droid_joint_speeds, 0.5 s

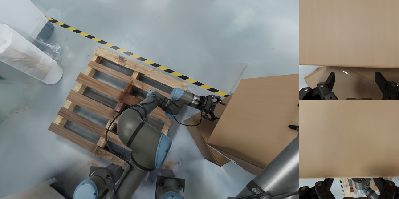R joints -127 -106 -64 -104 107 77, 432 -598 698, 11 25 -96, -91 42 0, 88. L joints -116 -149 -86 7 21 53, 482 -464 364, -21 -94 -25, -96 24 -10, 88. Camera 302 -106 1326, 21 8 -97, 12 -99 -6

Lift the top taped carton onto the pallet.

[0.00, 0.00, 0.00, 0.00, 0.00, 0.00, 0.00, -0.04, -0.02, 0.04, 0.05, 0.02, -0.07, 0.00]
